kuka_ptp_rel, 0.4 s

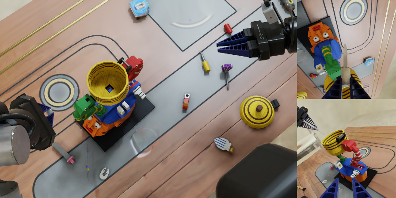R joints -16 -44 -40 -109 -111 83 -106, 397 -257 273, 57 81 -12, 71 -56 -42, 20. L joints -89 60 -31 -68 92 97 -22, 520 176 285, 32 -38 -87, 92 -10 38, 12. Camera 142 183 1201, 26 -21 -94, -63 -78 0

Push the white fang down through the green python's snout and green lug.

R: GRIP(19.9)
L: PTP_REL {A1 -8.43, A2 -5.34, A3 -6.72, A4 12.34, A5 6.33, A6 1.51, A7 -10.75}
L: GRIP(0.0)
